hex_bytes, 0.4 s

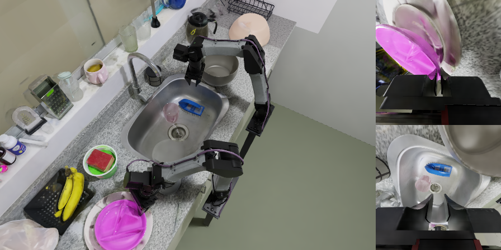R 30 962 824, 3 97 25, 97 4 -26, 30. L -187 1011 191, -46 85 -27, 68 53 51, 6. Camera 1223, 0 86 51, 100 0 0

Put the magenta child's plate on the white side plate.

800800800800800800A6D8008068097FC81080AFFF
